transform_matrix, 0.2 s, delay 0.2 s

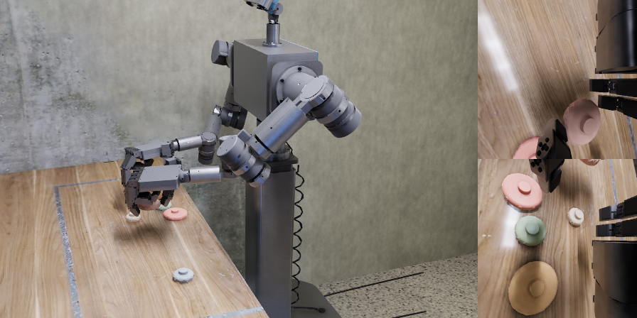R 372 -154 104, 1 32 -95, -82 55 18, 87, tips -105 -30 155, -155 -123 151, -131 -143 152, -51 -80 42, -35 -101 41. L 393 33 111, -3 -13 -99, 93 35 -8, 68, tips -107 43 150, -142 125 144, -109 133 147, -47 84 40, -29 104 40. Base. Head 0 60. Camera 655 1704 878, -30 -89 -34, -95 31 0
right matrix: -0.579 -0.816 0.009 0.372 -0.772 0.551 0.316 -0.154 -0.263 0.176 -0.949 0.104; gripper: 0.087; thumb: -0.105 -0.030 0.155; index: -0.155 -0.123 0.151; middle: -0.131 -0.143 0.152; ring: -0.051 -0.080 0.042; little: -0.035 -0.101 0.041
left matrix: -0.360 0.932 -0.032 0.393 0.926 0.354 -0.129 0.033 -0.108 -0.076 -0.991 0.111; gripper: 0.068; thumb: -0.107 0.043 0.150; index: -0.142 0.125 0.144; middle: -0.109 0.133 0.147; ring: -0.047 0.084 0.040; little: -0.029 0.104 0.040
base: 0.000 0.000 0.000
head: 0.001 1.045

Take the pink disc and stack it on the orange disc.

right matrix: -0.459 -0.888 0.019 0.392 -0.802 0.423 0.422 -0.082 -0.383 0.179 -0.906 0.119; gripper: 0.085; thumb: -0.105 -0.029 0.155; middle: -0.131 -0.142 0.153; ring: -0.052 -0.080 0.041; little: -0.035 -0.101 0.040
left matrix: -0.359 0.933 -0.032 0.393 0.927 0.352 -0.128 0.033 -0.108 -0.076 -0.991 0.111; gripper: 0.062; thumb: -0.106 0.042 0.150; index: -0.141 0.124 0.144; ring: -0.047 0.084 0.039; little: -0.029 0.104 0.039
base: 0.000 0.000 0.001
head: 0.000 1.044
